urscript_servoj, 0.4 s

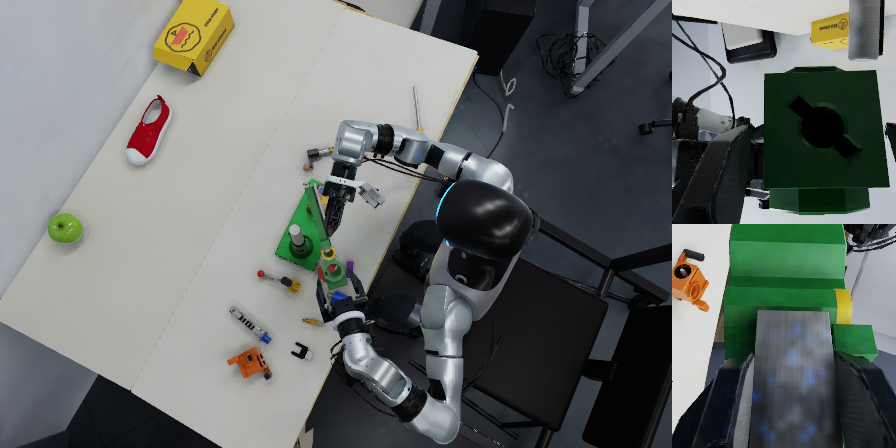R joints -89 -19 26 38 -3 -69 61, 262 100 285, -23 92 -32, -25 26 93, 32. L joints 47 73 81 -39 92 -38 40, 208 176 252, 64 -65 -40, 71 71 -1, 58. Camera 156 274 1159, 11 -21 -97, -88 -47 0
servoj([-1.5603, -0.3345, 0.4563, 0.6715, -0.0487, -1.2061, 1.0727]) # right
rq_move(154) # right
servoj([0.8288, 1.2811, 1.4090, -0.6758, 1.6032, -0.6575, 0.7053]) # left
rq_move(70) # left

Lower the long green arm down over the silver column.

rq_move(255) # right
servoj([0.8099, 1.3307, 1.3252, -0.6894, 1.5791, -0.6026, 0.6236]) # left
rq_move(68) # left
